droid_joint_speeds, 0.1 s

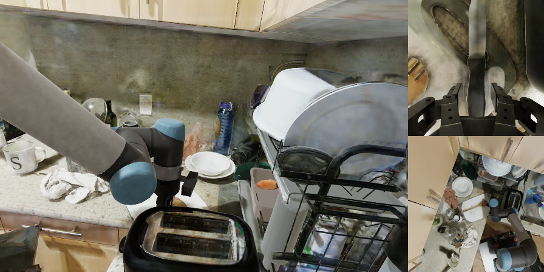R joints -189 -68 114 -132 -96 32, 530 25 41, -8 -9 -99, -65 -75 12, 38. Camera 352 -403 519, 51 77 -39, 85 -51 10

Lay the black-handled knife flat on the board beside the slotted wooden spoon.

[0.00, -0.01, 0.01, 0.00, 0.00, 0.00, 0.55]
